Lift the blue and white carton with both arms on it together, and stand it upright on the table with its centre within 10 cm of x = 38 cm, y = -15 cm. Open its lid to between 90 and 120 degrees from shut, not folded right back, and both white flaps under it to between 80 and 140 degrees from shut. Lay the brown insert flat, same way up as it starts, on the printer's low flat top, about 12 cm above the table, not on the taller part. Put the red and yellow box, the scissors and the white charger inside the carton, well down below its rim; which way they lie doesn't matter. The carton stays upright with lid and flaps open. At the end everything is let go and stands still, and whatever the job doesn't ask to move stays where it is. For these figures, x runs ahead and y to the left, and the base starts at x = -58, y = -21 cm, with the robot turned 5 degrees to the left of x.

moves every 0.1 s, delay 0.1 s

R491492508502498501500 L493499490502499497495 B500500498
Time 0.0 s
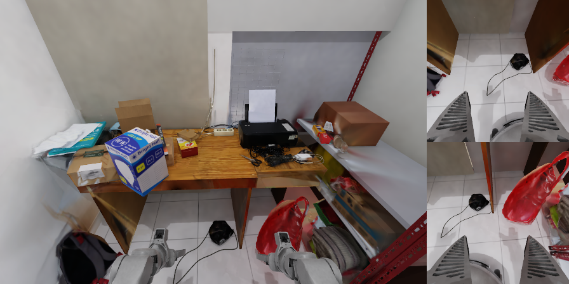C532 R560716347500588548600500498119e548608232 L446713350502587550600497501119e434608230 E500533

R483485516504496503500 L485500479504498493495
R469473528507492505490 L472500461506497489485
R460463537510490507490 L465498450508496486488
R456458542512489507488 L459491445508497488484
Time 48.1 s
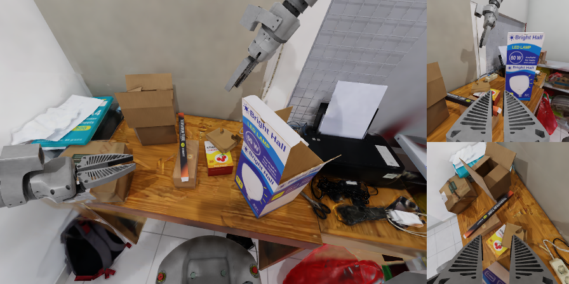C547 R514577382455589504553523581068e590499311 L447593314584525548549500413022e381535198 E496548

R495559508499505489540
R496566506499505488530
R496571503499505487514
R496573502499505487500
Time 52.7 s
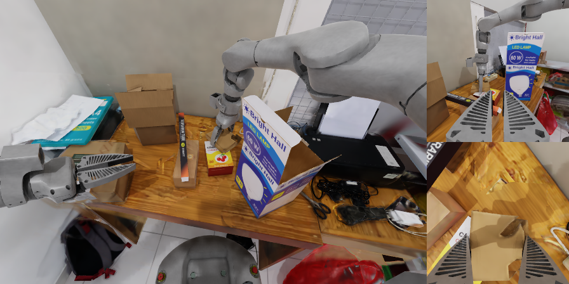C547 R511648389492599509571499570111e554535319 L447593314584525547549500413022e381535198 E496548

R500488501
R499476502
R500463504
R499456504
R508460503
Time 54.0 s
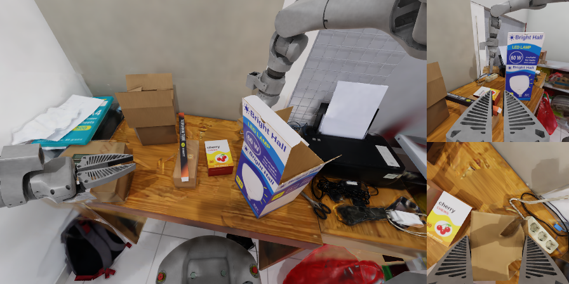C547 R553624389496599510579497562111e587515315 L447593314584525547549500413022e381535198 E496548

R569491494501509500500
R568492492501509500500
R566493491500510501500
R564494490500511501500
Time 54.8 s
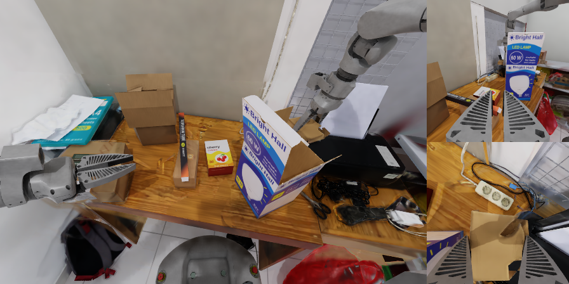C547 R601620381497599511592498539111e611513299 L447593314584525547549500413022e381535198 E496548

R567496483500515501500
R567496483500515501500
R567496483500515501500
R554500487500512501500
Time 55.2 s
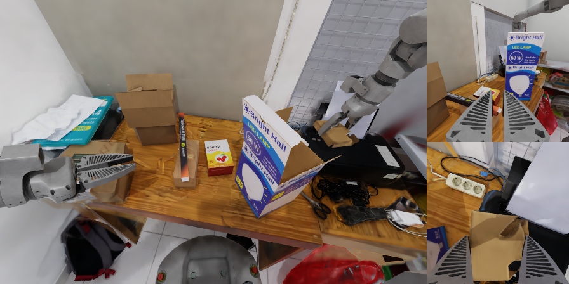C547 R627618375498599512598499520111e616514293 L447593314584525547549500413022e381535198 E496548

R542505491500509501500
R523517494499505500500
R512526496
R502519498
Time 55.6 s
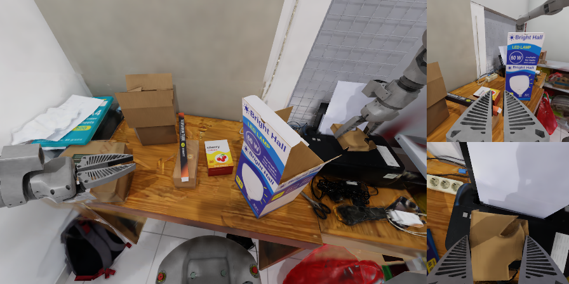C547 R641622372499599512600500509111e617517292 L447593314584525547549500413022e381535198 E496548

R500508499
hold
hold
R498500501
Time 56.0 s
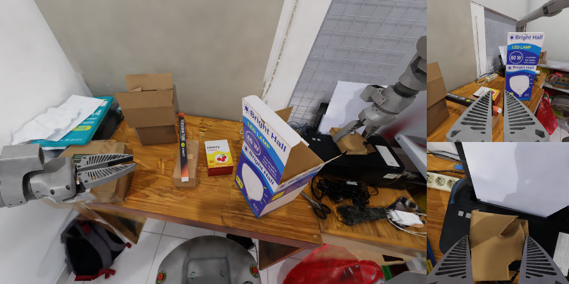C547 R642625372499599511600500509111e617519292 L447593314584525547549500413022e381535198 E496548

R498500501
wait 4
R499510502
R498519504
R499521504
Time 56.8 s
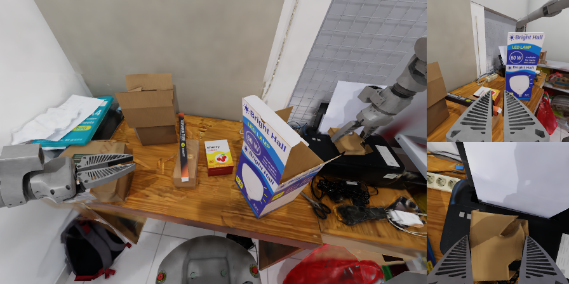C547 R641627372498599511600501509111e617520293 L447593314584525547549500413022e381535198 E496548

R500518503
R501514502
R501511501
R500506501501500500514
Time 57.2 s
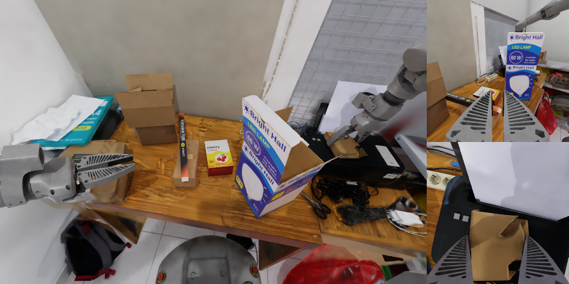C547 R641634373499599511600500509111e615524295 L447593314584525547549500413022e381535198 E496548

R500501501501500500509
R501500501500499500506
R501498502
R503499501
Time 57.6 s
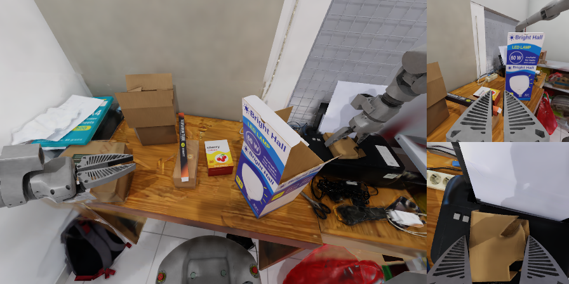C547 R640634373498599512600501509119e616525294 L447593314584525548549500413022e381535198 E496548

R503501499
R503501499
R502500499
hold
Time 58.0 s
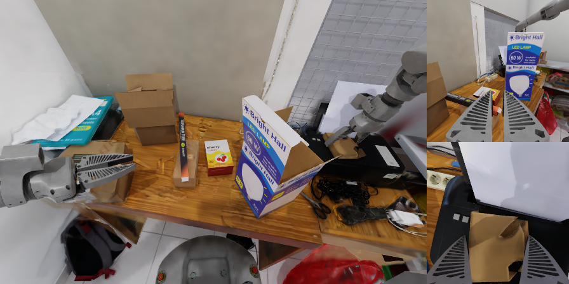C547 R640634373498599512600501509119e615524294 L447593314584525548549500413022e381535198 E496548

hold
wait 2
R500487501
R500474500
R491466503500496500500
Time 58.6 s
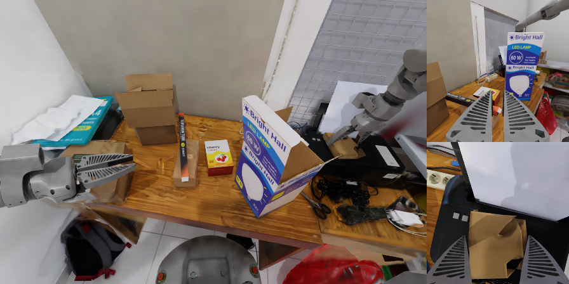C547 R641632373499599511600500510119e616523294 L447593314584525547549500413022e381535198 E496548

R484464505500491500500
R469475510500482500500
R459487513500476500500
R451494516500472501500
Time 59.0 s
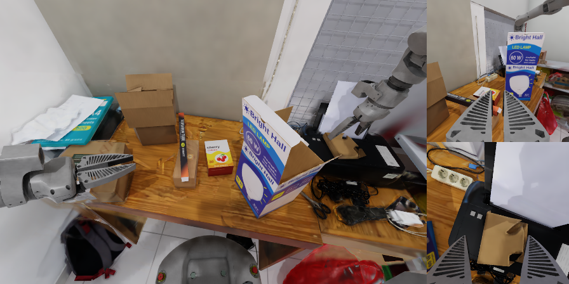C547 R632621375498600510595499531119e616515294 L447593314584525547549500413022e381535198 E496548

R451496515499471500500
R450497515499471499500
R450497514499471499500
R451497513499471500500e490500512
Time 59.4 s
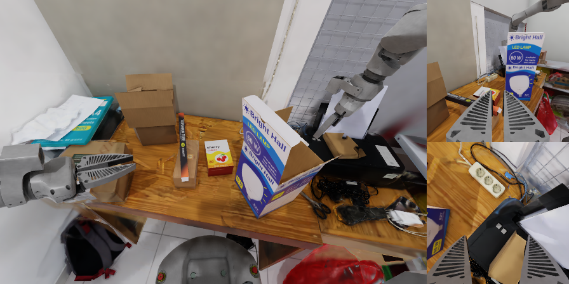C547 R616620379496600507578499562119e613512296 L447593314584525547549500413022e381535198 E496548

R451498513499471500500e488502513
R450502510498471500500
R450501510498471499500
R450501511498471499500
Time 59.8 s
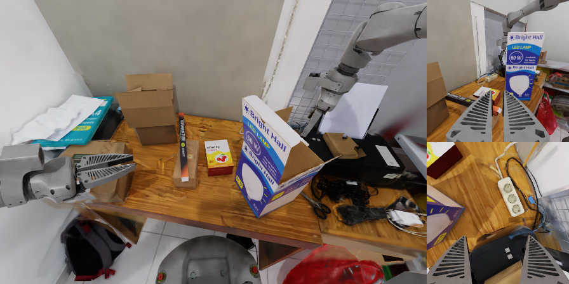C547 R598619384495600504548499588119e608511301 L447593314584525547549500413022e381535198 E496548

R450501510498471500500
R452503508499471500500
R453505505499471500500
R453507501499471500500
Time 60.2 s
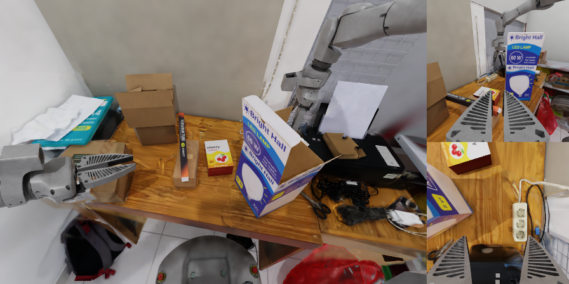C547 R580619387496600500509500600119e601511307 L447593314584525547549500413022e381535198 E496548

R453508499500471500500
R454510495500470500500
R454512492500470500500
R454513491500471501500
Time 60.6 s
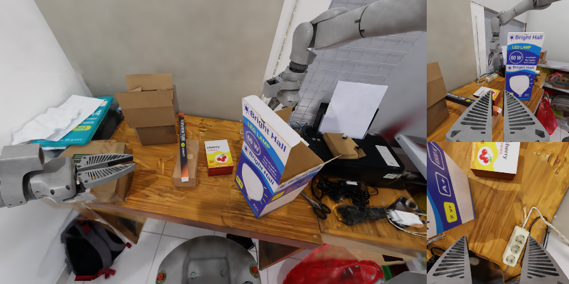C547 R564622386498600499469500595119e595511311 L447593314584525547549500413022e381535198 E496548

R454513490500471501500
R455514490500471500500
R454514489500471500500
R455513490500471501500
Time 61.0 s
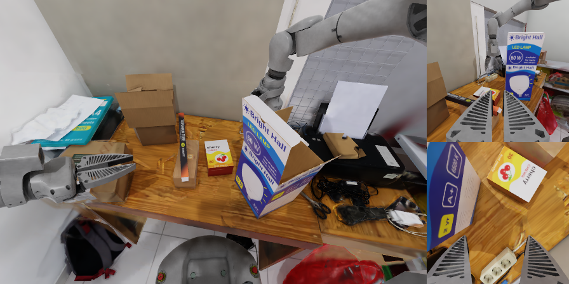C547 R548627383499600499434500575119e588513315 L447593314584525547549500413022e381535198 E496548

R455513490500471501500
R455513490500471501500
R455514489500471501500
R455514489500471501500
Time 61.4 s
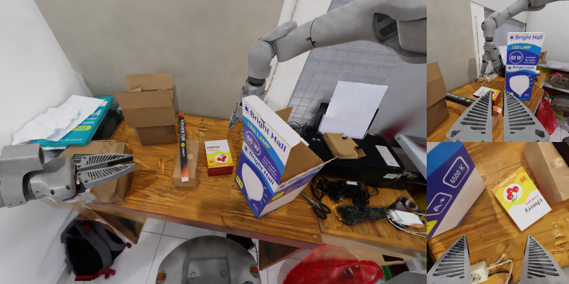C547 R530632379500600499408500538119e578517318 L447593314584525547549500413022e381535198 E496548

R455514488500471500500
R455514488500471500500
R455513488500472501500
R463511489499478501500
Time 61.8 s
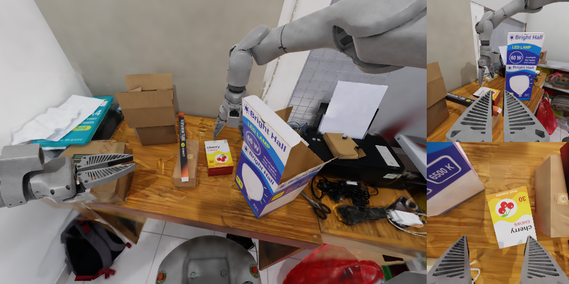C547 R517637376501600501400500504119e567522320 L447593314584525547549500413022e381535198 E496548

R471509490499483501500e476520500
R483506494500491501500
R492505495
R496502498
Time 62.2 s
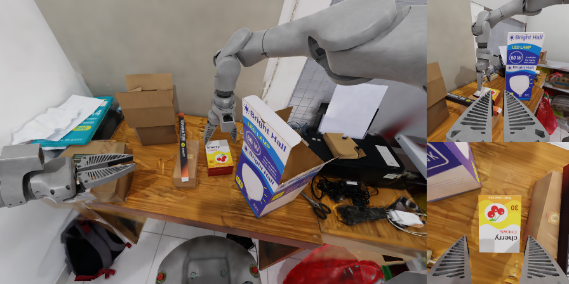C547 R509639374500600501401500484119e559527320 L447593314584525547549500413022e381535198 E496548

R496501499
R496501499
R496500499
R497500499
hold
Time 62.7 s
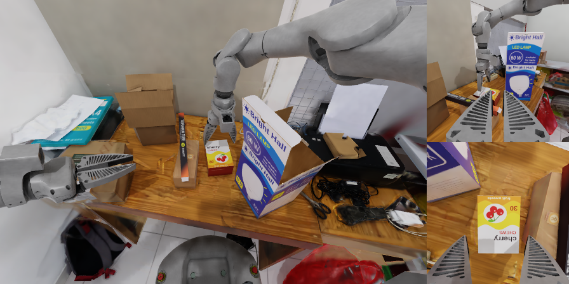C547 R508639374500600501401500484119e559527320 L447593314584525547549500413022e381535198 E496548

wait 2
R498510501
R497520502
R497525502
R497525500
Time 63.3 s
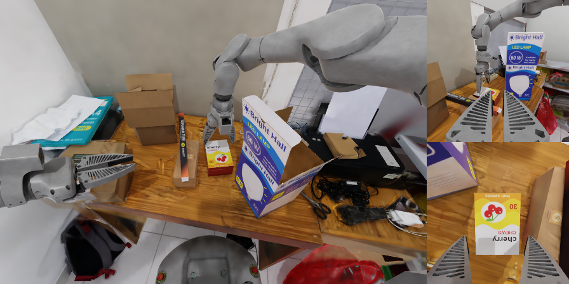C547 R507644375499600501401499485119e557531320 L447593314584525547549500413022e381535198 E496548

R498521499
R499516498e487520495
R501514498
R504515497
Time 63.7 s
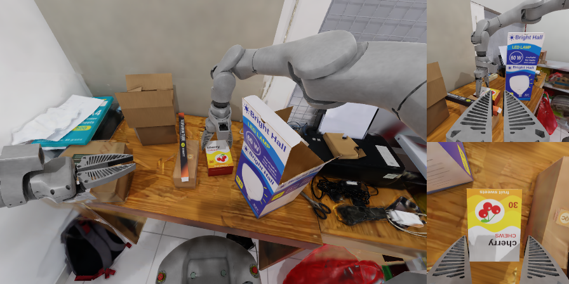C547 R506651375499600501401499484119e553539318 L447593314584525548549500413022e381535198 E496548

R502509499e490510496
R501503499e492505498
R501501499499500499494
R502501499499500499494e495500500
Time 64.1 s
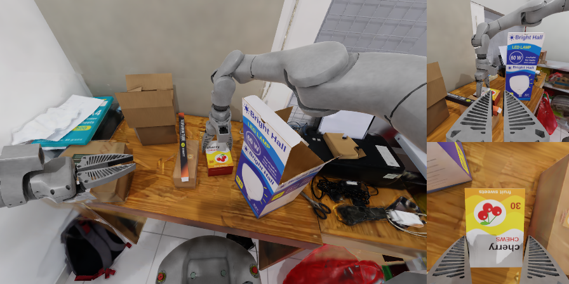C547 R506653375499600500401499485118e551542317 L447593314584525547549500413022e381535198 E496548

R501501498500500499488e499497501
R498496501501499500488
R505499503500501500488
R504501502500500499488
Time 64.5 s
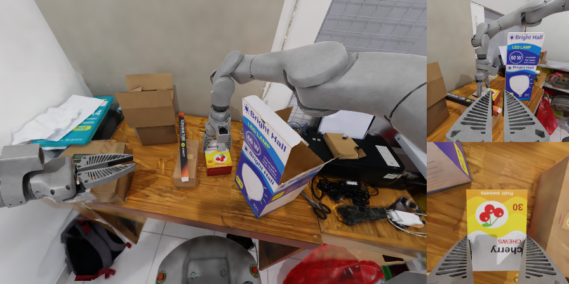C547 R507653375499600500401500485109e551542317 L447593314584525547549500413022e381535198 E496548

R497502497499500500494
R498501497499500500494
R500501499500500500494e503497501
R500500500500500500504e504496502
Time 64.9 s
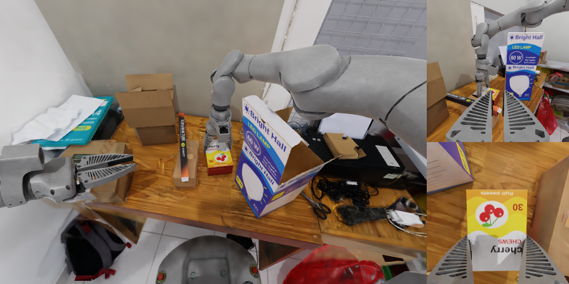C547 R507654374500600500401500485109e549543317 L447593314584525547549500413022e381535198 E496548

R501497504
R500498502
hold
hold
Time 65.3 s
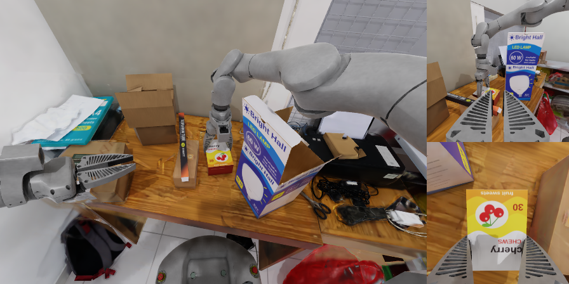C547 R507653375500600500401500485109e550542317 L447593314584525547549500413022e381535198 E496548

hold
hold
hold
hold
hold
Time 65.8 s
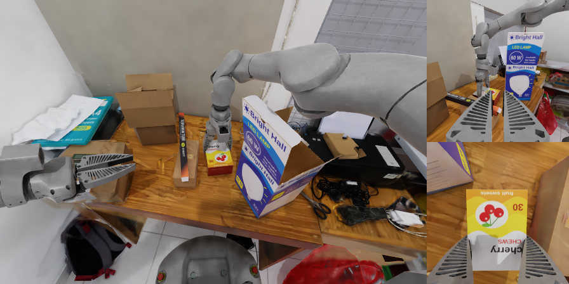C547 R507654375500600500401500485109e550541317 L447593314584525547549500413022e381535198 E496548

R498487501
R497474502
R499460508501501500500
R498453509502503501500
R504447510502508501500
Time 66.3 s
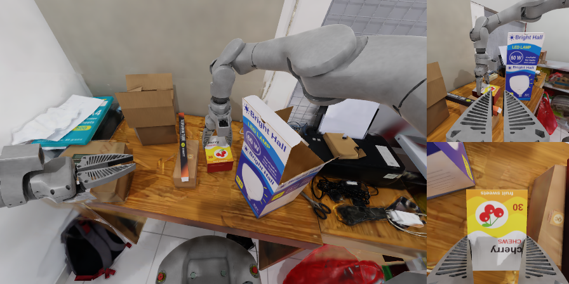C547 R506644374500600499401500485109e554534319 L447593314584525547549500413022e381535198 E496548

R509443511503512502500e535457504
R516436513504517503500
R521431513505522504500
R525427514505525504500
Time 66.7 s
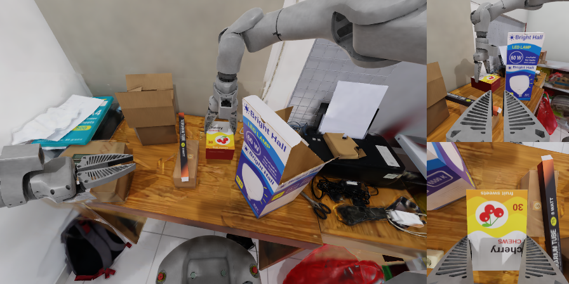C547 R509622376497600502400496504109e567517320 L447593314584525547549500413022e381535198 E496548

R527428513505525503500
R526428513505525503500
R525428512505524504500
R526428512505524504500
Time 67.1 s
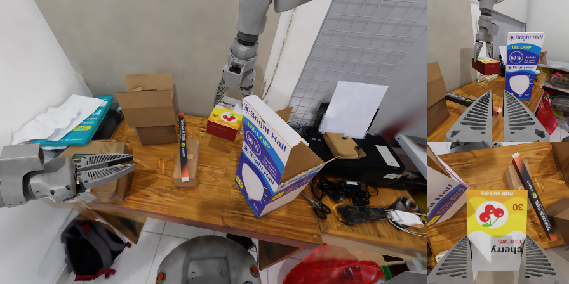C547 R517595380493599509408490537109e582499314 L447593314584525547549500413022e381535198 E496548

R526429511505525503500
R526436503504523502500e515460474
R527443495503522502500e514461472
R529454481501518501500
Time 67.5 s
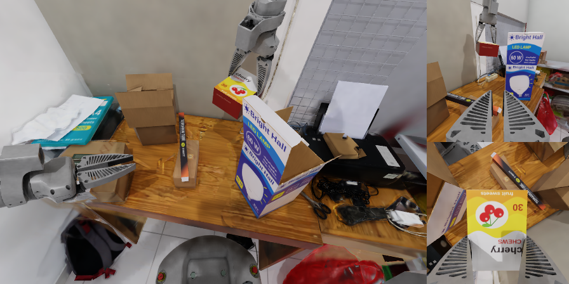C547 R527571381493599515425485564109e590485305 L447593314584525547549500413022e381535198 E496548

R532466469499516500500
R536481455496514500500
R536489446495512499500e526477458
R537493441494511499500e525478455
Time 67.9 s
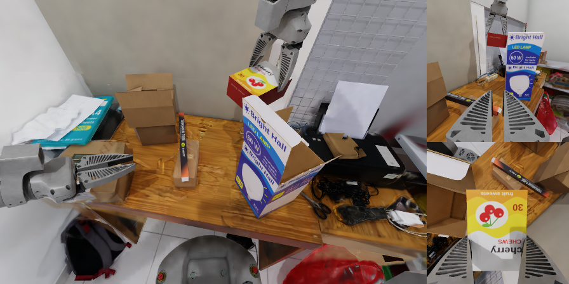C547 R540562367496599512441488580109e599476293 L447593314584525547549500413022e381534198 E496548

R534490443495510499500
R534494444495510499500
R532498446495509499500
R522510461497506500500e513493468
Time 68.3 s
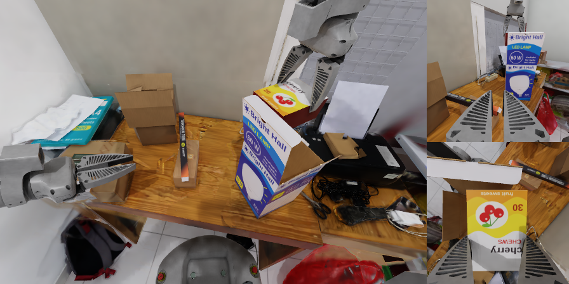C547 R558564351500600503454497589109e611474283 L450596323585525546547500412022e381537208 E496548

R513521476498504500500e506494479
R505532490
R501543496
R502544498
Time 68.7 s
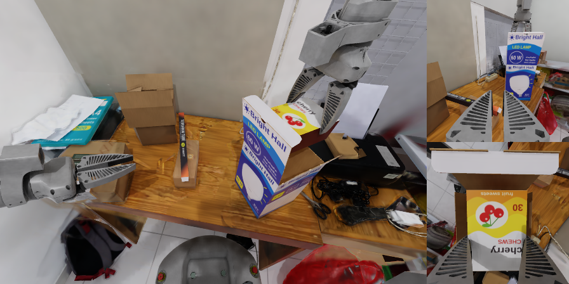C547 R562576342499600501459499591109e615474276 L450596323585525546547500412022e381537208 E496548

R502539498
R502522499
R502509499
R502502501
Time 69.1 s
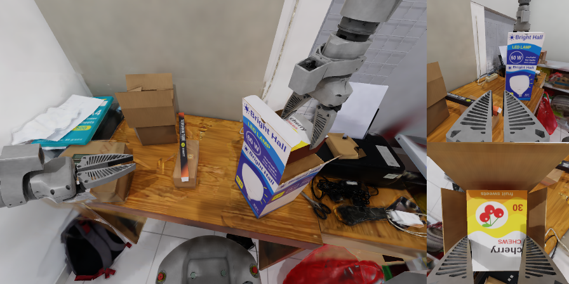C547 R562586341499600500459500591109e615476279 L450596323585525546547500412022e381537208 E496548

R502501501
R502501501
R502501501
hold
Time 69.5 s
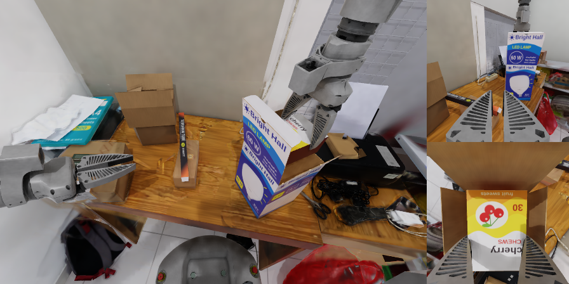C547 R563586342500600500459500591109e615477279 L450596323585525546547500412022e381537208 E496548

hold
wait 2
R501507501
R503515502
R502531501
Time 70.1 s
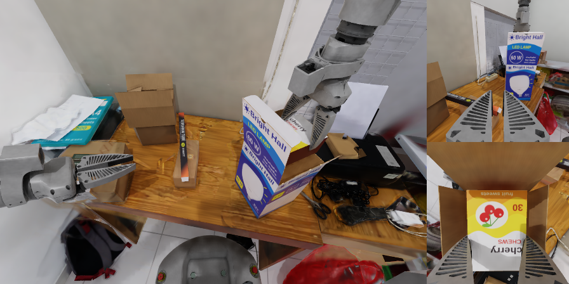C547 R563588342500600501459500591108e615478280 L450596323585525546547500412022e381537208 E496548

R500543500
R500551497e508530519
R501553496e509536520
R497554496
